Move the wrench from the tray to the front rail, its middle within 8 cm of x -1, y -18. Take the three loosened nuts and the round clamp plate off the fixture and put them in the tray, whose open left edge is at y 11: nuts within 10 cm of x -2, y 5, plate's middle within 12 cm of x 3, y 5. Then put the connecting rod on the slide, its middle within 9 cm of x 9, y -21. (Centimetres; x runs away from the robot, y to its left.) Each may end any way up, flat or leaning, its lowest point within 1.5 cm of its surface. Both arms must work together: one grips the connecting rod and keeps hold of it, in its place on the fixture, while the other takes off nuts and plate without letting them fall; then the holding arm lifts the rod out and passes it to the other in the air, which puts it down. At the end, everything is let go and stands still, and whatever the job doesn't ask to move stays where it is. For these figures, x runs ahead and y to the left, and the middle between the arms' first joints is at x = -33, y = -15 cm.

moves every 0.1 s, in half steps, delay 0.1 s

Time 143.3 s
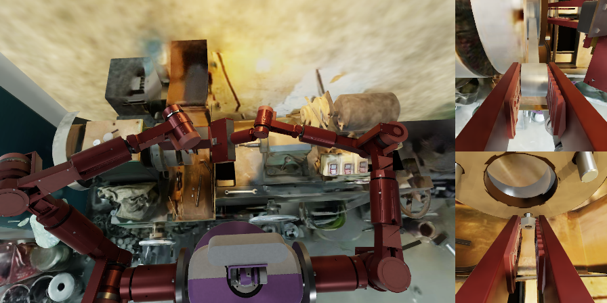C568 R474742355427567514495475597009e620692333 L469714338500600509600499505016e396623280

hold
R502500504508500502491
R502500504516500501491
R502500504516500499491
R504500506516500499491
R502500504512500502491
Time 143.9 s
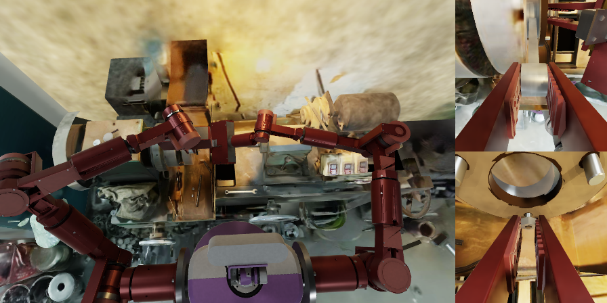C568 R474742355426565520496466594009e621690333 L469714338500600509600499505016e396623280

R502498506514498502491
R502500506520498499491
R502500506524500499491
R502498504516500501491
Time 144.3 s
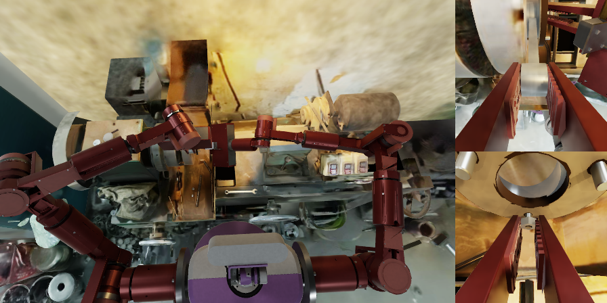C568 R474742356426561527496455589009e622687332 L469714338500600509600499505016e396623280

R502498506518500501491
R502500508528500501491
R502500506522500499491
R502500504522500499491
